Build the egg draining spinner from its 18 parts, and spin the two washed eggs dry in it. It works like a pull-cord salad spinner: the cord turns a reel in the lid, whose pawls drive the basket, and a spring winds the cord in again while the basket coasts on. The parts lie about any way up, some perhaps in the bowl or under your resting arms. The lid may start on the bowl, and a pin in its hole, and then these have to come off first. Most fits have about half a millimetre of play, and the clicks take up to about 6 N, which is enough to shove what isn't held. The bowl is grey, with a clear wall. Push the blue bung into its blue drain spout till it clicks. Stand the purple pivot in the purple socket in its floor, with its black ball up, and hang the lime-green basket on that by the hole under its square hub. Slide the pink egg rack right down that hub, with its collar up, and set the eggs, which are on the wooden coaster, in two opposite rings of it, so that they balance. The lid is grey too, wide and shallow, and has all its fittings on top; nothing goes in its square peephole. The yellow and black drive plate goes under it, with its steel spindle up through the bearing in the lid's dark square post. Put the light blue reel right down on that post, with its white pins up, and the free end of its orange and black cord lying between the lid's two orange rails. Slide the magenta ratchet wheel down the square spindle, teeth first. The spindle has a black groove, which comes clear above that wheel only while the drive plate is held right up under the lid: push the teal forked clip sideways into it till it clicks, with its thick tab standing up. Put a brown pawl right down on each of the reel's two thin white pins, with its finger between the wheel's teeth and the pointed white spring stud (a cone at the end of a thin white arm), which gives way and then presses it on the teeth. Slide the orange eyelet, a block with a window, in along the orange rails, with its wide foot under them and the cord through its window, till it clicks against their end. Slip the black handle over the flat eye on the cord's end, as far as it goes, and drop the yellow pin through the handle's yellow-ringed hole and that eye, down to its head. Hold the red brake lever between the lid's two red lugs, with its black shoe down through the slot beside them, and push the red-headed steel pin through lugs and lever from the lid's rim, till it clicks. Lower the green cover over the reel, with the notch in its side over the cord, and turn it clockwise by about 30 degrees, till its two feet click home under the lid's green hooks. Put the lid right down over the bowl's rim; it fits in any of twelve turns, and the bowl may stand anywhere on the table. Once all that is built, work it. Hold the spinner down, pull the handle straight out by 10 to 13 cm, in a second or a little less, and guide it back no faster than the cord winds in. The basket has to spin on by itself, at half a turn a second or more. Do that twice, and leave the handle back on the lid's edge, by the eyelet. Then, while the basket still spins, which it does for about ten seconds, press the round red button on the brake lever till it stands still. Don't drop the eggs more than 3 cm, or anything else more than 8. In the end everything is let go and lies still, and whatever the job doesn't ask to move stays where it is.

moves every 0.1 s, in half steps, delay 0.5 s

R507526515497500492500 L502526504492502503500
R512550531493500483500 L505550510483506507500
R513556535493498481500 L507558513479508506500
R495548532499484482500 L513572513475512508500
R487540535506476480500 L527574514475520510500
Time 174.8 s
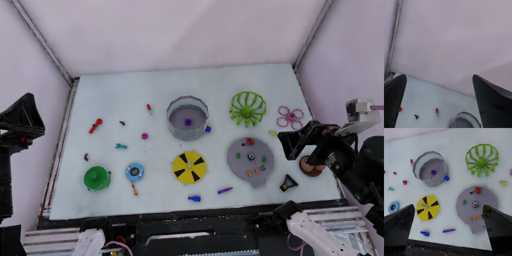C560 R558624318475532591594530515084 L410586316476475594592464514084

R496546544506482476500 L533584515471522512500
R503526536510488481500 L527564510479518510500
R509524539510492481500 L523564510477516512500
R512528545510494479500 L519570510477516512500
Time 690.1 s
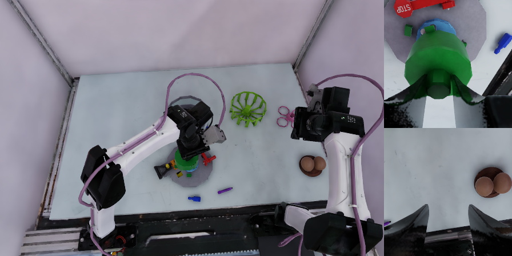C560 R587678345507586551599501486047 L492700336521598502523497403028

L510492495498568494490
L510492495498568494490
L508492495498570494490
L509492493496570494490
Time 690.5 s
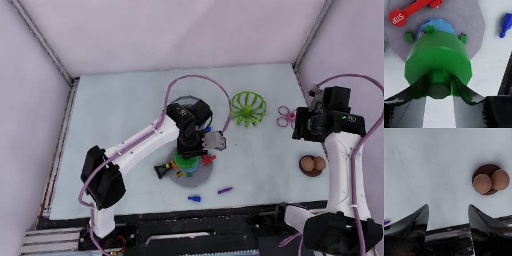C560 R588677344509587549599500484047 L492698336522597497495498400028

L509492493496570494490
L507494491496568494490
L505494488495568494490
L503496488494568496490
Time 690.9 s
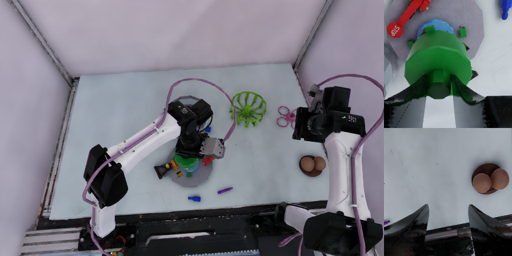C560 R588678344509587549599499483047 L492698336520597490467498406028

L505496490494568496490
L503498490494568496490
L501498490494568496490
L501498492494564496490
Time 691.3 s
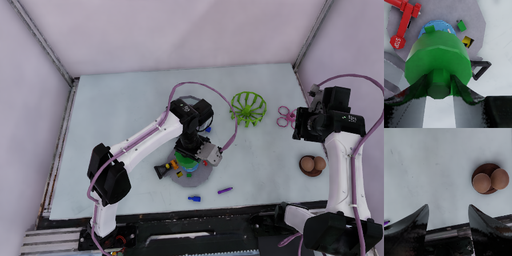C560 R588678344509587549599499483047 L493698336517597485441498420028

L500498494496562496490
L500496494496546496490
L498496494496532498490
L498494496498518498490
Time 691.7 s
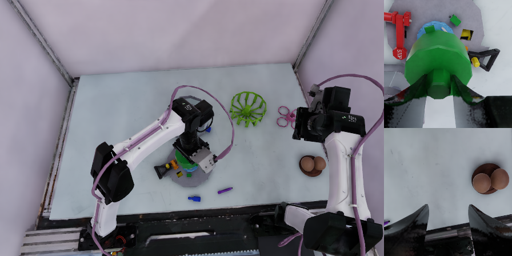C560 R588678344509587549599499483047 L492698336511597479420497440028

L500494496498512500490
L500496498498508500490
L500496496498506500490
L498496498
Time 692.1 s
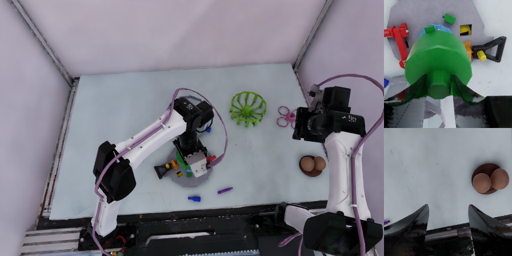C560 R588678344509587549599499483047 L492699335507597476408497461028

L498498496
hold
hold
hold
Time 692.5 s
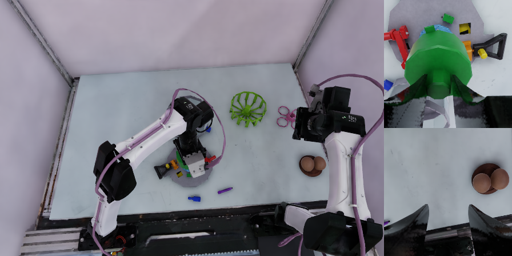C560 R588678344509587549599499483047 L492698335507597475406498466028

hold
L504504500
L508510499
L510512499
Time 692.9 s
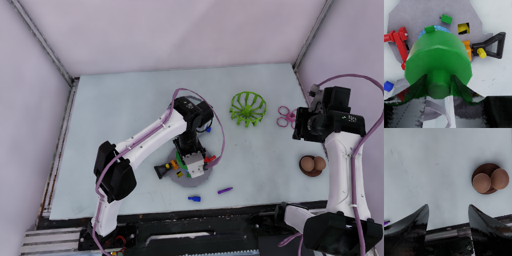C560 R588678344509587549599499483047 L492698335506597475406497467028

L510518501500500498490
L510520503
L512524503
L510526503502500498490
L510528501
L508528501
L508526501
L508526501
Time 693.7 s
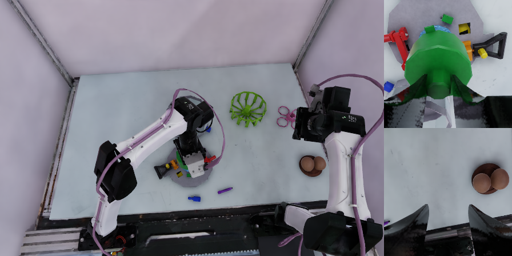C560 R588678344509587549599499483047 L492699335506597475405497467028

L508524501
L508524501
L506520500
L506518498
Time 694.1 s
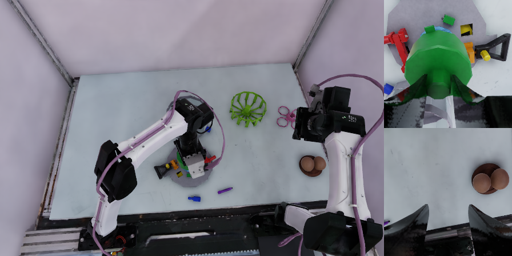C560 R588678344509587549599499483047 L493701335506597475405498467028

L506514498
L506512498
L504512498
L504512496
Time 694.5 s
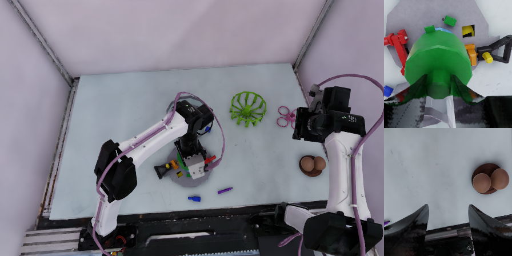C560 R588678344509587549599499483047 L493703335506597475405498467028

L504510498
L504504498
L504500498
L504500498
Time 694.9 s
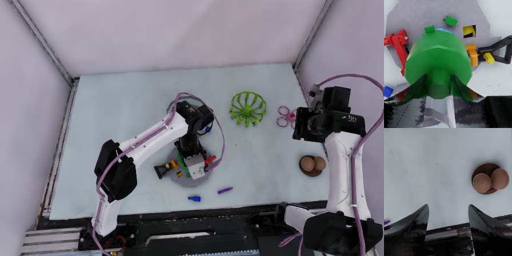C560 R588678344509587549599499483047 L493704336507597475405498467028

hold
hold
hold
hold
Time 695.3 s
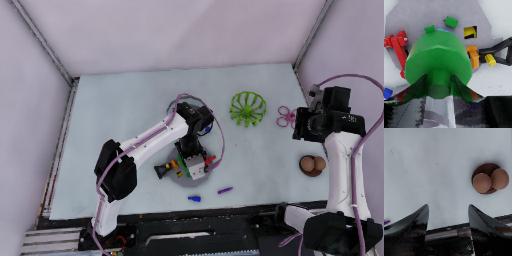C560 R588678344509587549599499483047 L493705336507597476405498467028

hold
L498502498
L498502498
L498504498
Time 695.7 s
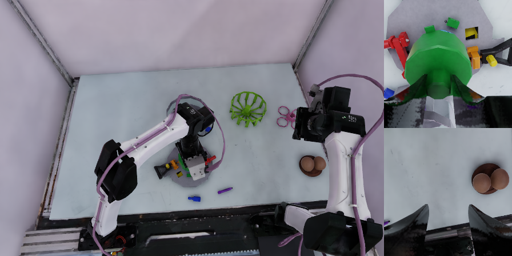C560 R588678344509587549599499483047 L494705335507597476405499468028

L498506498
L498504498
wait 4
L500500500
L500502500
L500502502
